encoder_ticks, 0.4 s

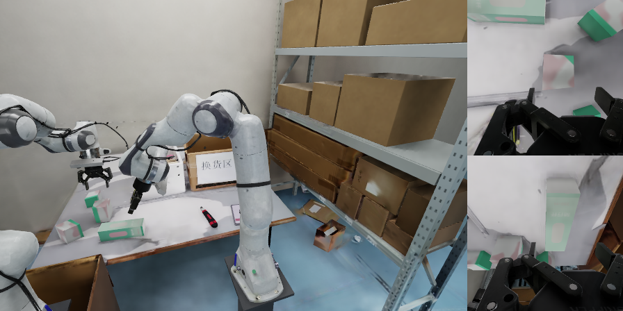R joints 69 8 -17 -136 58 160 -85, 360 75 151, 6 48 -87, -99 12 -1, 88. L joints -11 17 -3 -110 -1 117 -10, 552 245 172, -17 1 -98, 7 100 0, 88. Camera -607 -98 808, 86 -29 -41, -32 -95 0
2832,2140,1856,506,2711,3870,1084,88,1923,2244,2014,798,2042,3383,1930,88

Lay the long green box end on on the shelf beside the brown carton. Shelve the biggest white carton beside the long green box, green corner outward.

2826,2145,1860,517,2729,3860,1069,88,1923,2244,2014,798,2042,3383,1930,88
